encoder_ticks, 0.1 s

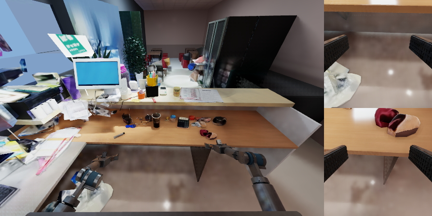R joints 111 -76 -87 -78 19 52 -9, 633 -394 91, 75 1 -66, 2 -100 0, 93. L joints -81 -90 103 -100 18 45 -20, 577 406 35, 74 3 -67, 2 -100 -3, 92. Torso joints 138. Base. Camera 47 0 839, 83 0 -56, 0 -100 -1
3313,1184,1062,1158,2261,2639,1947,93,1130,1022,3222,909,2257,2563,1822,92,138,0,0,2048

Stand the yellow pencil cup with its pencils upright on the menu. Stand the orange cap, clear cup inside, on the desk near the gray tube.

3318,1184,1060,1158,2257,2645,1956,93,1130,1022,3222,909,2258,2562,1822,92,138,0,0,2048
